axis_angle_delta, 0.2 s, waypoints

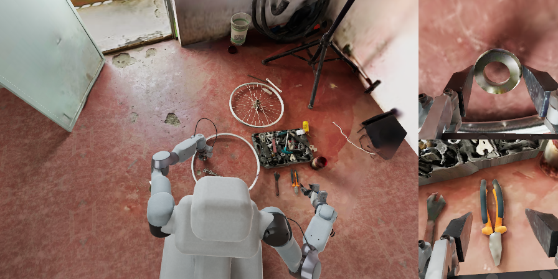R 292 -618 153, 68 0 -73, 0 -100 0, 58. L 486 98 26, -4 -10 -99, -94 34 1, 49. Camera -21 31 1557, 40 2 -92, 6 -100 0

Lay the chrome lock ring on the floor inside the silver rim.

right position: 0.0 0.0 0.0; rotation: -0.74 -0.59 0.31 0.1; gripper: 5.8
left position: -0.2 0.0 -0.6; rotation: -0.45 0.47 -0.76 0.2; gripper: 0.6
